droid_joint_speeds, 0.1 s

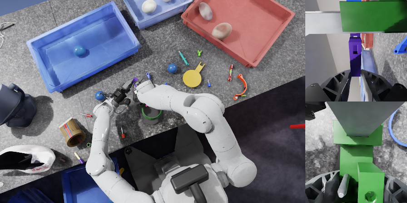R joints 37 -101 -67 -83 -163 32 -23, 469 -10 134, 15 1 -99, 10 -100 0, 44. L joints 30 -61 -6 -47 38 -38 34, 609 16 157, 45 -89 1, 2 0 -100, 14. Camera 191 77 1257, 22 -10 -97, -41 -91 0

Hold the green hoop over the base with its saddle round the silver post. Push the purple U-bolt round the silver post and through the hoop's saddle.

[0.00, 0.00, 0.00, 0.00, 0.00, 0.00, 0.00, 1.00, 0.00, 0.00, 0.00, 0.01, 0.01, -0.01, 0.00, 1.00]
